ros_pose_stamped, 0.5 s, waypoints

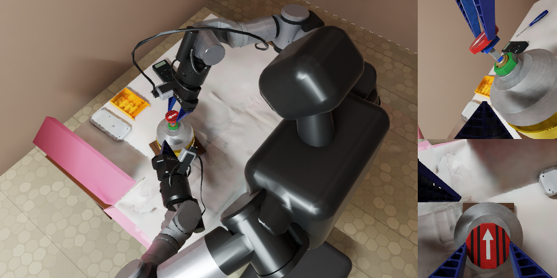R 444 -2 233, 15 49 -86, 96 -29 0, 47. L 416 77 188, 77 -63 -9, -52 -53 -67, 0. Camera -42 415 1153, 32 -39 -86, -78 -62 -1
right_pose: {position: {x: 0.4440, y: -0.0021, z: 0.2335}, orientation: {x: -0.773, y: -0.574, z: -0.217, w: 0.158}}
right_gripper: {position: 0.0474}
left_pose: {position: {x: 0.4163, y: 0.0768, z: 0.1877}, orientation: {x: -0.560, y: 0.483, z: -0.673, w: 0.017}}
left_gripper: {position: 0.0000}

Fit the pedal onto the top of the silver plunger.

right_pose: {position: {x: 0.4460, y: 0.0025, z: 0.2336}, orientation: {x: -0.774, y: -0.574, z: -0.217, w: 0.157}}
right_gripper: {position: 0.0023}
left_pose: {position: {x: 0.4163, y: 0.0767, z: 0.1878}, orientation: {x: -0.561, y: 0.483, z: -0.672, w: 0.017}}
